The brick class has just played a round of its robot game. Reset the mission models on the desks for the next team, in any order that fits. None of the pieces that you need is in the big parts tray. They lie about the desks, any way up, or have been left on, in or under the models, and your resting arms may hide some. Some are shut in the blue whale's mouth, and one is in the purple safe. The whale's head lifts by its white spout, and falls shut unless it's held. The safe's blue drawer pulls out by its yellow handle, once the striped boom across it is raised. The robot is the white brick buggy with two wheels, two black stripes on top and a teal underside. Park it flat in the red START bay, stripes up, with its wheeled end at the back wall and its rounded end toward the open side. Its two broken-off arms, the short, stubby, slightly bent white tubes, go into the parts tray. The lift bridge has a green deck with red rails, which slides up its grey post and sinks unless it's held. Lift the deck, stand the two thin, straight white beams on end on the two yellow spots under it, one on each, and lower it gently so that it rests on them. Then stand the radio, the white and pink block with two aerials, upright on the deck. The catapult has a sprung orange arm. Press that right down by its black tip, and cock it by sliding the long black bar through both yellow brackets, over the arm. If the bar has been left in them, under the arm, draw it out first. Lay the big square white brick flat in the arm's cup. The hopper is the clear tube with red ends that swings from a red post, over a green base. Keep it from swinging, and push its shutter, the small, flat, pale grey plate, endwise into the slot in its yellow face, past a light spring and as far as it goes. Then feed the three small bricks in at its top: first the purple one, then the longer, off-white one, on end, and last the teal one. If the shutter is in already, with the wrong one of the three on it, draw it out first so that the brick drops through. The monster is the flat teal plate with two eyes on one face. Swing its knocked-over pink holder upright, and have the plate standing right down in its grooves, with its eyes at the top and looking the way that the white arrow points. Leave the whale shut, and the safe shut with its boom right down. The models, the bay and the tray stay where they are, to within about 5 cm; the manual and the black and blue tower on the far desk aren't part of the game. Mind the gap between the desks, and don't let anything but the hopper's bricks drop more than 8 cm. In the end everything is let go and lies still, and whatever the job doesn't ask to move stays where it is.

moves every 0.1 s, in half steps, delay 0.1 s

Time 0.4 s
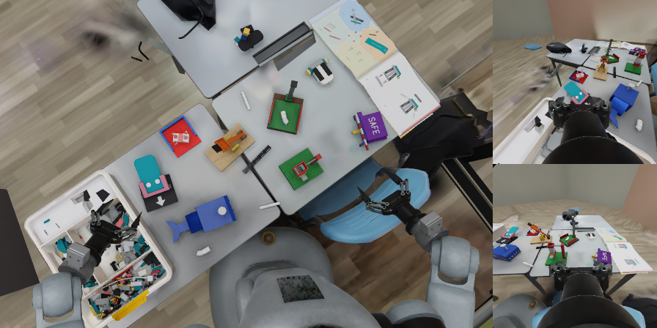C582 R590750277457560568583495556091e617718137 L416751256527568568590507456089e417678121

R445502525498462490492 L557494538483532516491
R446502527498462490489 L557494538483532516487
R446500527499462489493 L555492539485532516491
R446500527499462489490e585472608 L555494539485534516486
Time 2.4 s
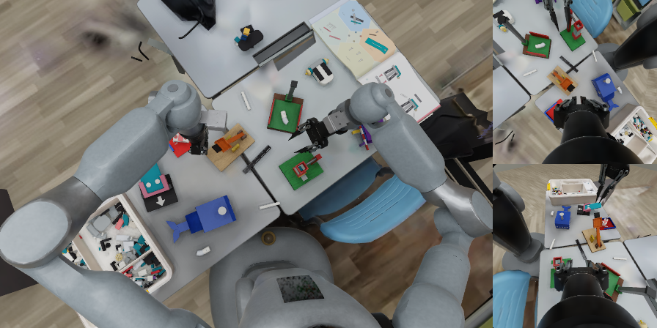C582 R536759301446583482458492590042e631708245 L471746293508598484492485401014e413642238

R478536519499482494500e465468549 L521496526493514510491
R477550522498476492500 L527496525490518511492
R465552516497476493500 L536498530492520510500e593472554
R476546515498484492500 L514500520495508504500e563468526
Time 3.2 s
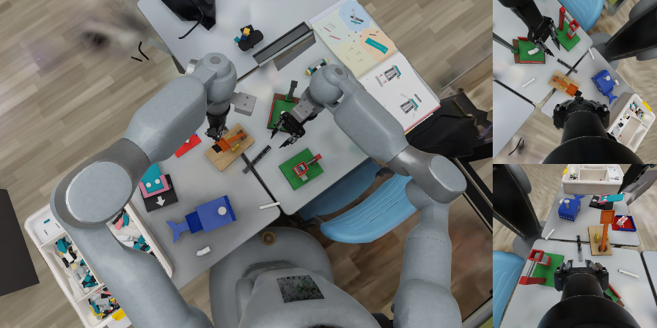C582 R524775307460586467434498575040e611701264 L479745301494597475477474406000e437634254

R494516505501494497500 Le522474501
R495514504499496498500e487470519 L496498502
R495512503e490462522
R503512507502496495500
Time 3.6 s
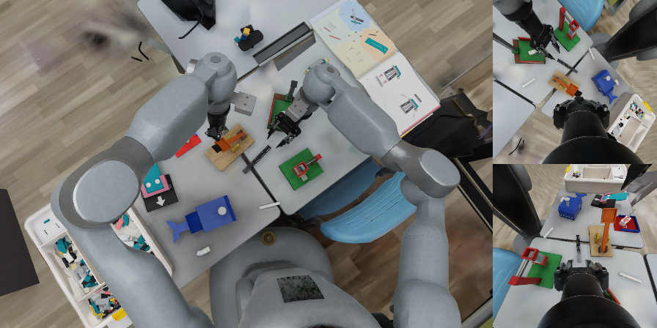C582 R522779308462586465430499572040e607698267 L479745301494597475477474406000e440631254

R498510505
R495508503499496498500 Le515484500
R499508503e489474514 Le518482501
R499504503e495472513
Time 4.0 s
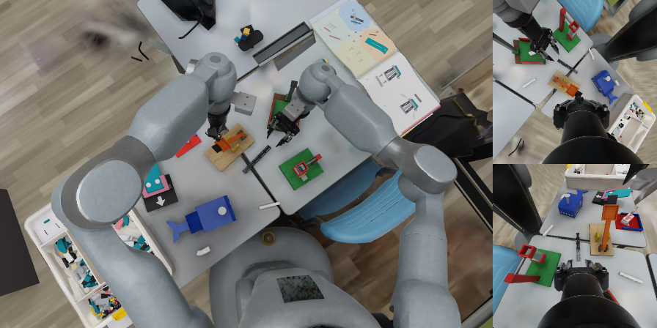C582 R521781308464586464429500570040e604696269 L479745301494597475477474406000e441629254

R507502506
hold
hold
hold
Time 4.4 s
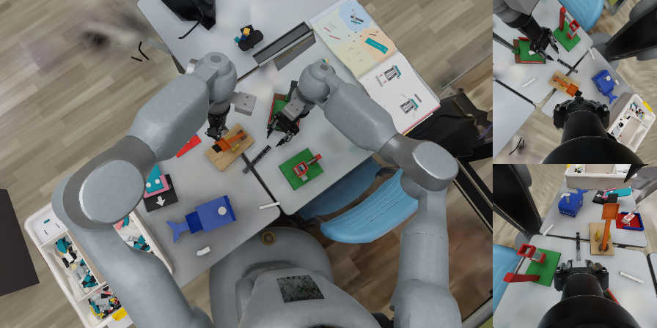C582 R522781309465587464429500570040e604693270 L479745301494597475477474406000e442629254

R493522490 L499526494
R486542480500498500500 L500552487500502500500
R485552472 L491562476
R485546476 L484554474
R494526487e495492504 L474554472
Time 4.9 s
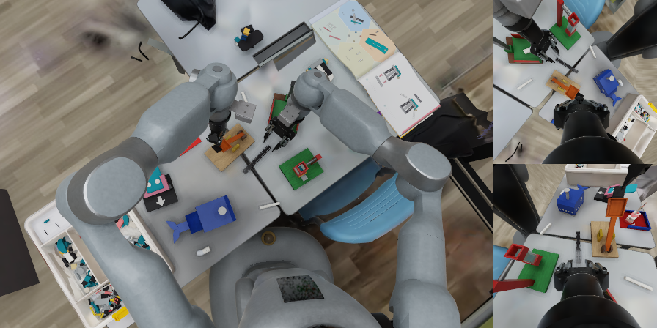C582 R519788306465587464428500569040e602695270 L479754299494597475476475406000e441632255

R499510494e500480509 L467558467
R506500504 L468550469
R503500501502500499460 L474554472
R500500500500500500460 L478562477
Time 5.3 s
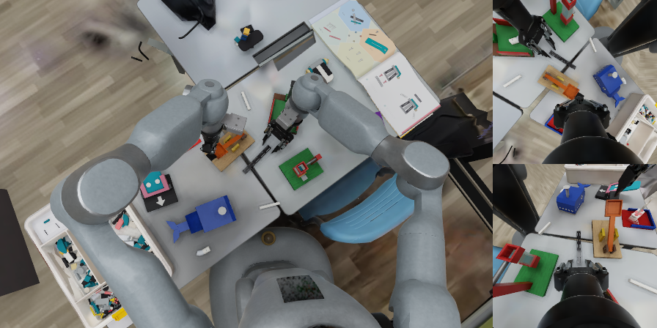C582 R518791305465587464428500569034e601694271 L473765294494597476476475406000e437637255

R502500499500500500473 L480558476
R502502499500500500486e499480507 L485558483
R502502499500500500486e498478510 L488568488
R507502501501498497486 L489562490
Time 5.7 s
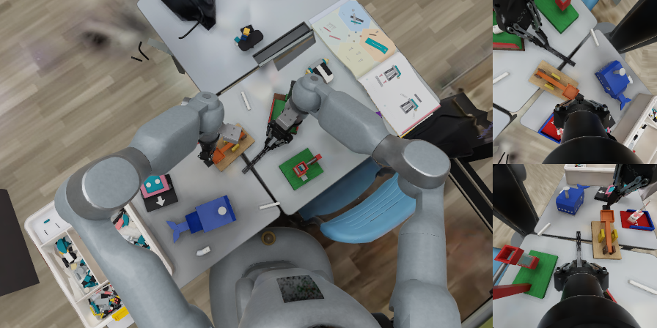C582 R518791305464586464428499570014e602692271 L470777291494597475476475406000e435643256

R504472498500504500490 L493538494
R504440498500508500490 L496522502
R504426500500510500490 L496518502
R505428496501520502490 L496510502
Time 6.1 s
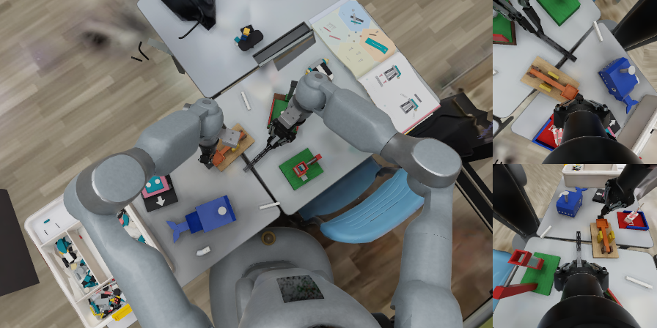C582 R519784305464587465431500573015e607688271 L470785290494597475476474406000e436648257

R511432491501532502490 L498504501
R511442486500536500490e576468474 L497502499
R502450479501534502490e566476472 L497502499
R501466473500534500490 L498502501
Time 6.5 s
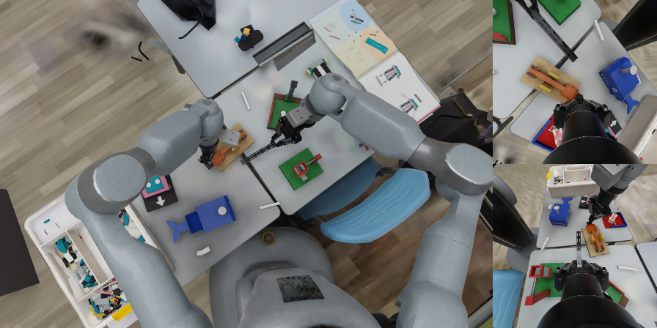C582 R521771304456587476451500587015e620682267 L470785290494597475476474406000e436649258

R501476469500534500490 L498502501
R494486463501534502490 L497502499
R493492461501536502490 L497502499
R492496459498534501490 L497502499
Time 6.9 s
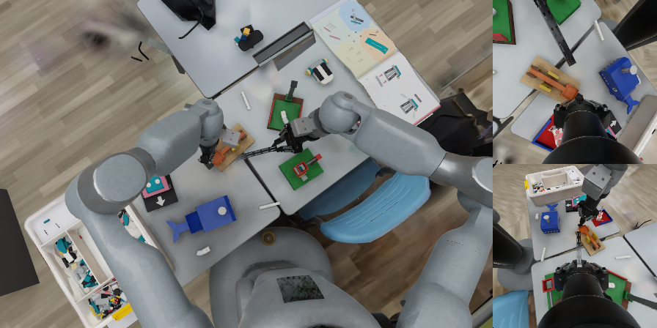C582 R521767300452587490478499597015e631681260 L470785290494597475476474406000e436649258

R492498458498534501490 L497502499
R491500462498536501490 L497502499
R491500460499534503490 L498502501
R498502466502534499490
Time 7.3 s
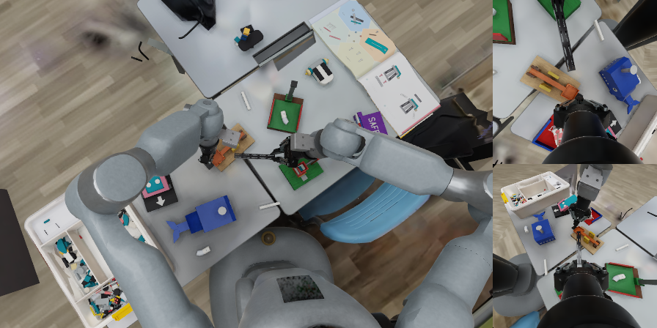C582 R519767293449586503506500600015e637682255 L470785290494597475476474406000e436649258

R499506465501534497490e501446511
R495512465501532497490e495478509
R491514467499534498490
R486520465498534501490
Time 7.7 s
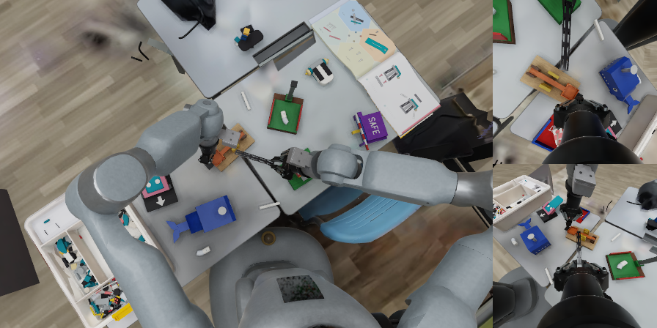C582 R519768289453587518534499594015e637675256 L469785290494597475476474406000e436649258

R481522464498534501490
R477528469498534501490e468528521
R477530473499530503490e461516529
R490524483500518500490
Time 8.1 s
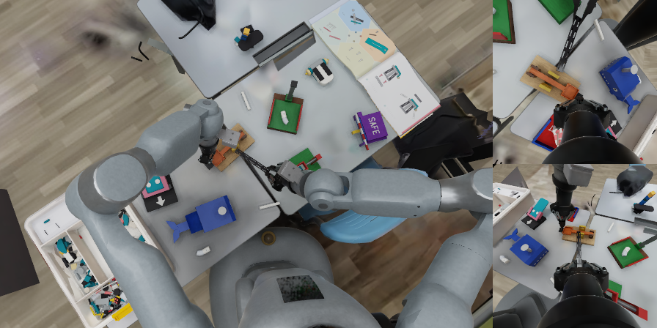C582 R516773284459586530558499582015e634682258 L469785290494597475476474406000e436649258

R492522488499512498490
R490522492497512499490
R490520492498510501490e475502518
R492514497501510502490e477494517
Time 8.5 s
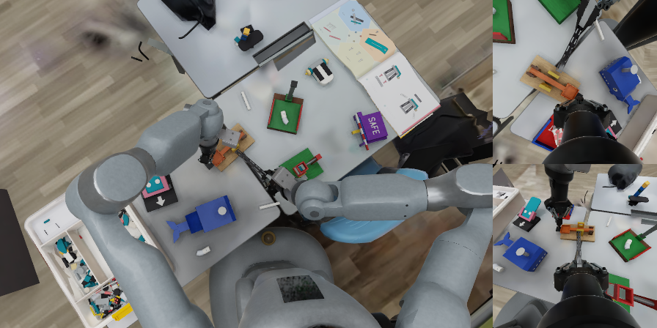C582 R514778282463587533566500575015e629686261 L469785290494597475476474406000e436649258

R497512497502506499490
R497510497499506498490
R496512495497506499490
R492510497500506500490
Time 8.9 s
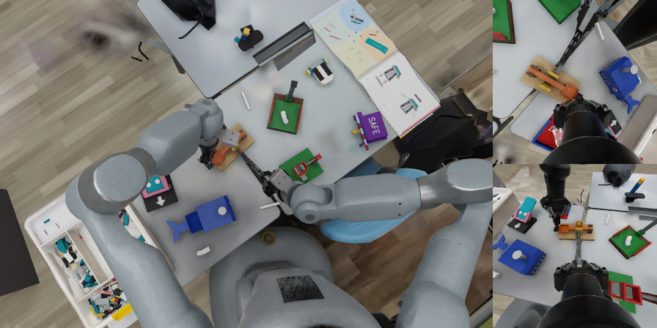C582 R513780282465587535570499571015e625686263 L469785290494597475476474406000e436649258

R495510498501506502490
R496506495
Re495496504
Re495494504
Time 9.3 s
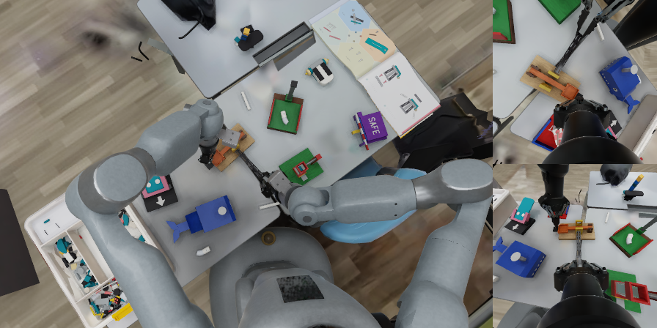C582 R512782281466586537572499569015e624688263 L469785290494597475476474406000e436649258

hold
hold
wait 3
R494498505499502498490
R489498514
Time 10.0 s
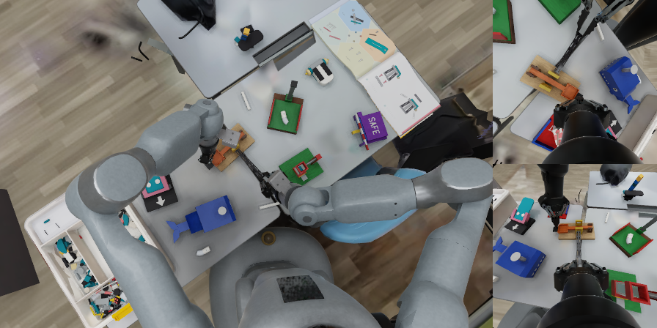C582 R512782281466587536572500569015e623687264 L469785290494597475476474406000e436649258

R478494528
R474498534
R465492544
R464490545
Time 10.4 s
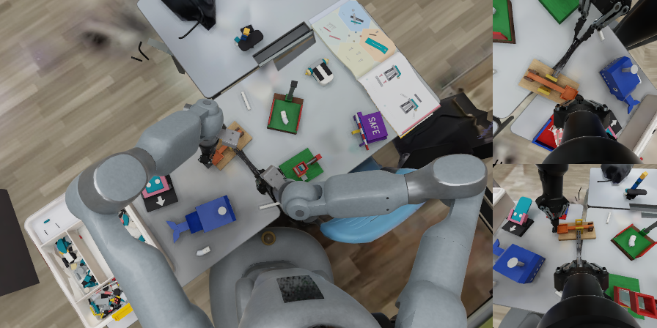C582 R509783285467588535573499569014e619687266 L469785290494597475476474406000e436649258

R464490545
R466490542
R477490531
R481492526
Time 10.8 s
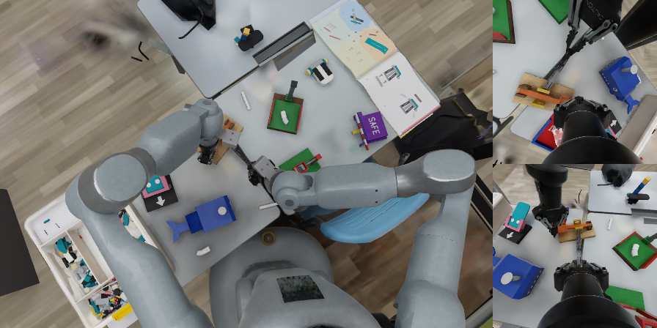C582 R503783291467587536573499569015e614687269 L469785290494597475476474406000e436649258

R480492524
R479490525e480482514
R480490523e482480513
R485490520
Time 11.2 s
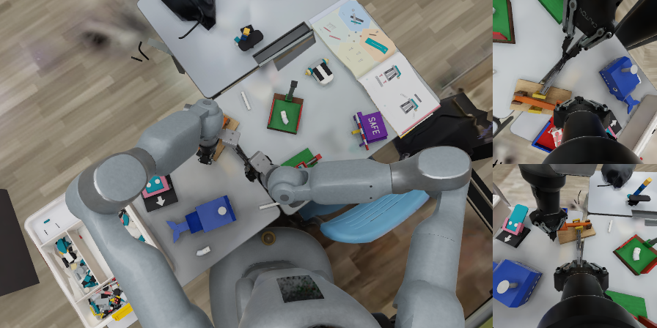C582 R500783294467588536573499569015e611686270 L469785290494597475476474406000e436649258

R488492517
R487492515
R485492516
R483492516
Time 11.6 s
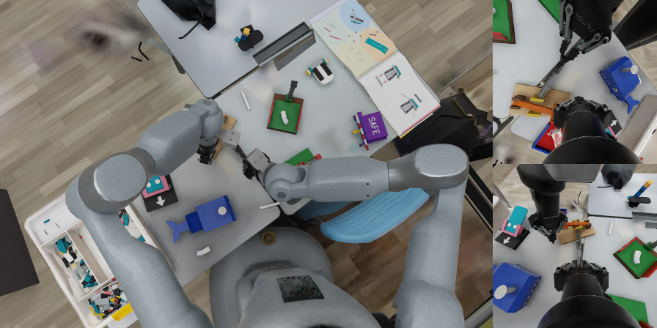C582 R499783296468588536573499569014e609685272 L469785290494597475476474406000e436649258

R487490515501500502516e490486507
R490490511501500502516e494486507
R493490510502500504513
hold
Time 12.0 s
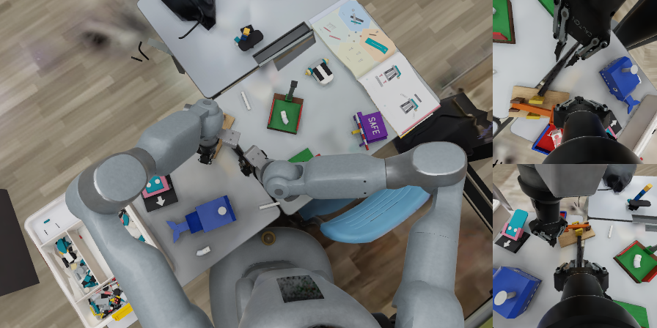C582 R497781298467587536573499569025e607683273 L469785290494597475476474406000e436649258

R504502500
hold
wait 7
R496506506494500511500
R494512511488498526500
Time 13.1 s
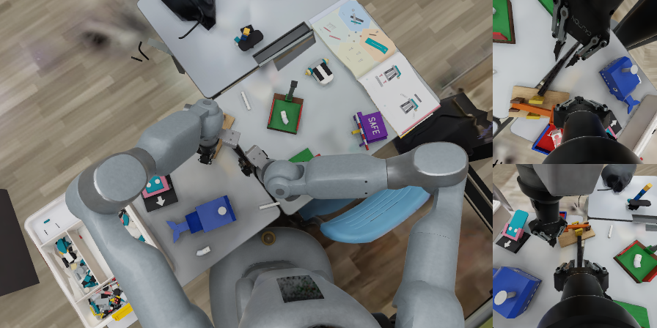C582 R497781298466587536573500569029e608684272 L469785290494597475476474406000e436649258

R502516523487500530500
R503516525487502530500
R498520521487500528500
R497520523489500523500
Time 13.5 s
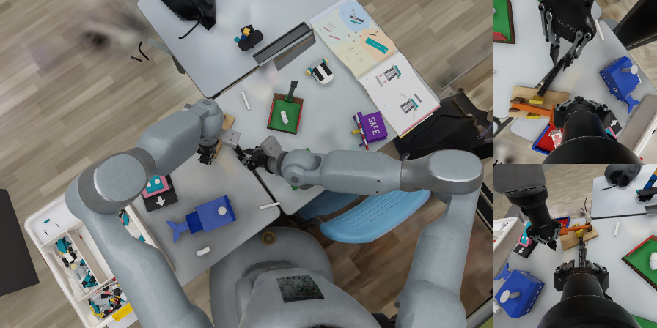C582 R495785300445579526568525569029e617686267 L469785290494597475476474406000e436649258

R499514518493502514500
R496510515498502505500
R491510509
R488508508e492516497
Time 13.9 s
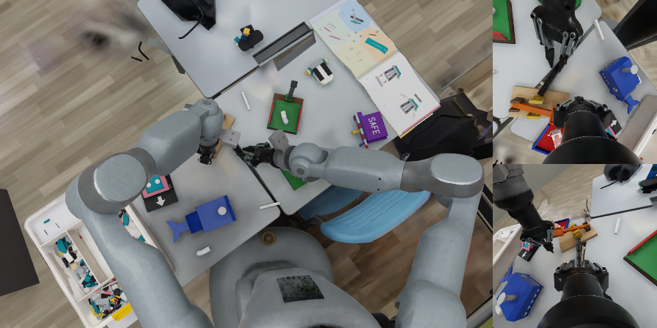C582 R494788302438575522566534567029e619689265 L469785290494597475476474406000e436649258

R494504505e498514496
R494504505
R491506504
R489506505
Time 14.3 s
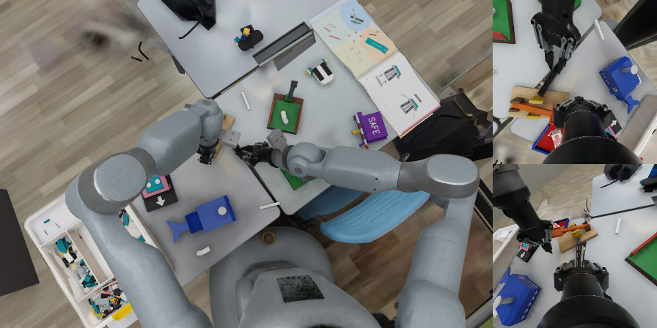C582 R493789303438575522566534567029e618691265 L469785290494597475476474406000e436649258

R491506504
R495502504501500502471
R497500503501500502471
R499500503500502500482
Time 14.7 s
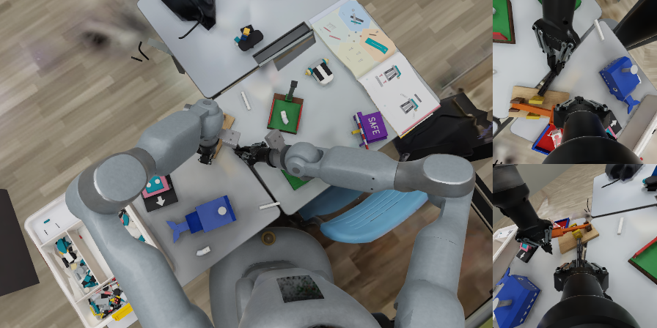C582 R492790303437575522565534568016e616692266 L469785290494597475476474406000e436649258

R501500502500502500486
R501500502500500500486
R501500502500500500486
hold
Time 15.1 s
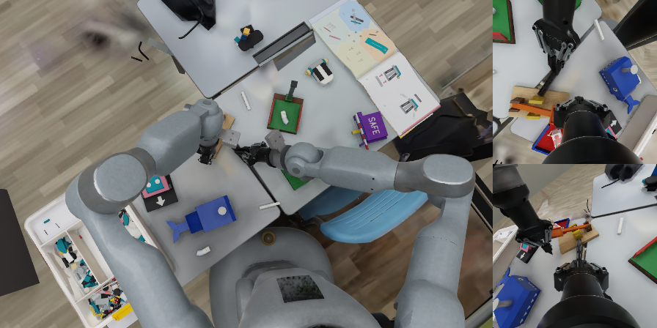C582 R492790303437575522565534568014e617692265 L469785290494597475476474406000e436649258

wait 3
R504484498
R507468497
R515456484501500497490
R526454470503500497490
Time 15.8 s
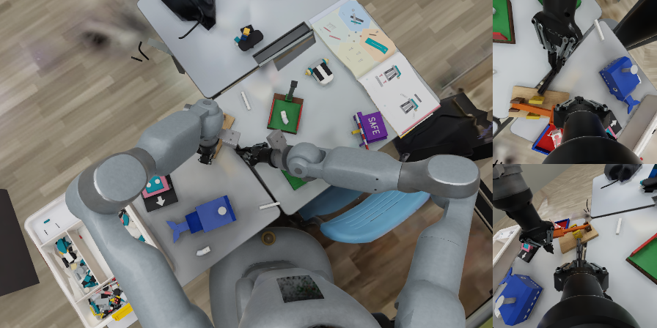C582 R494787302438575523566534567014e619691265 L469785290494597475476474406000e436649258

R526468461506500489490
R525482462509500481490
R517488461511498480490e500500500 L503486505
R517494466509498481490e496504502 L507470510
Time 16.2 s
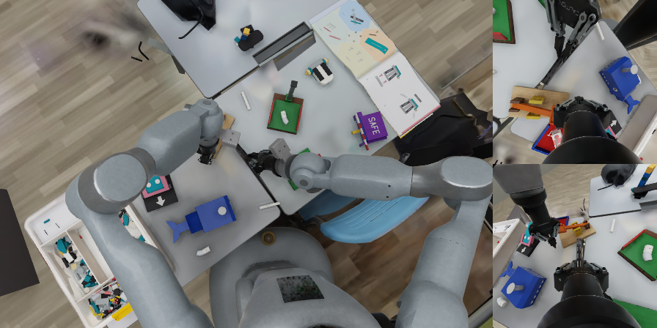C582 R500783296447580527570523568014e623687264 L469785290494597475476474406000e436648258

R515496467509500481490 L513462518
R516496468508500479490 L515464519
R515496467508498479490 L514466522
R518496472511498480490 L514466525
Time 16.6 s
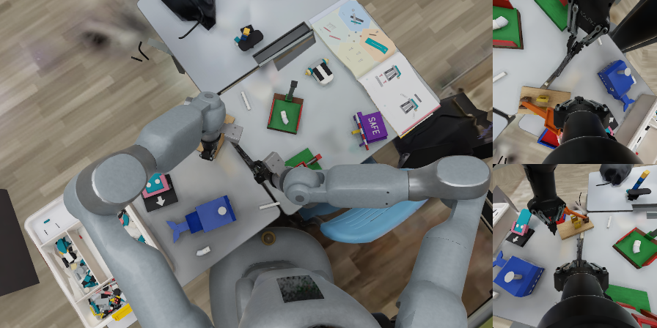C582 R506783290461586533573507568014e621688265 L471778292494596475476474407000e437645258

R508498479506498489490 L514466526
R497498488 L518466525
L523452511
L528438498
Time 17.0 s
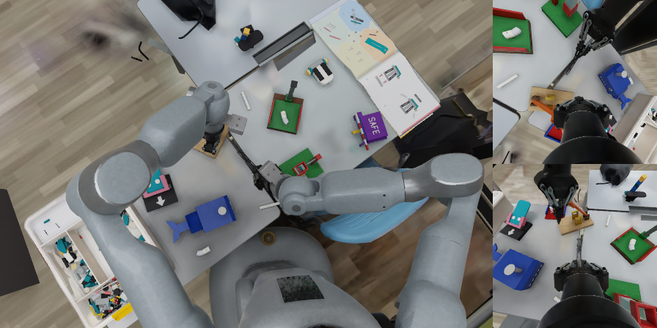C582 R507782287467587536573500568014e618687267 L474771296493597475476474406000e439641258

Re495484509 L522430494
Re493482510 L511430495
R498496501 L504430498
L501430506503502497514
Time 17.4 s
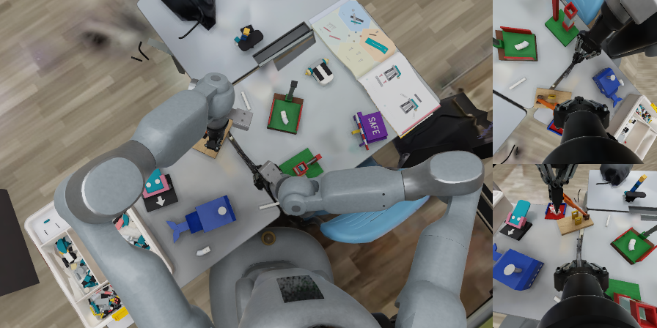C582 R507782287467587536573499568014e617686268 L477759296493597475476474406000e439634255

L497430512501502493507
L494432516500502491505
L486448537504502480508
L478462557505504472510
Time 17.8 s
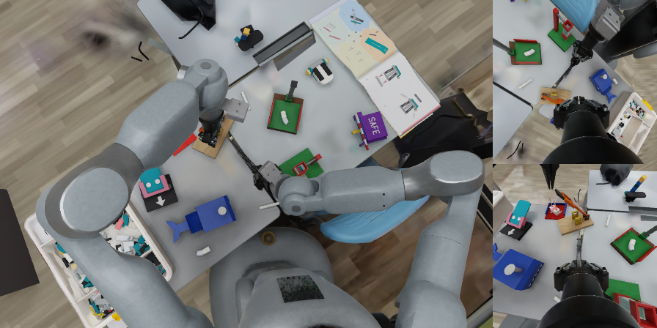C582 R507782287467587536573499568014e617686268 L477744298499597476472476407007e436628250

L476478544503502479507
L478492548504502476514
L478496558503506468512e488532508
L474500543502500481508e501514506
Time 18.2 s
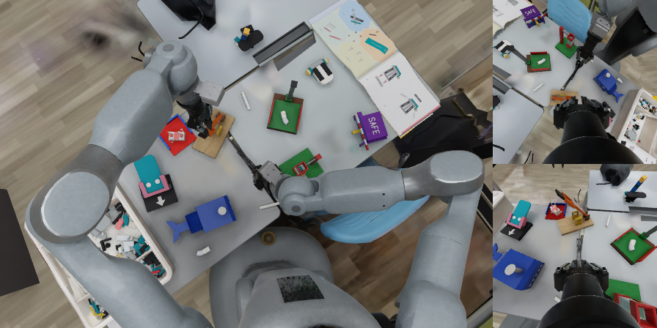C582 R507782287467587536573499568014e617685268 L473740308517596477464485408022e430632248

Re496490506 L473504547505500482514
Re496488506 L478510558505506472513
L472512544502500481508
L477524541504500485512
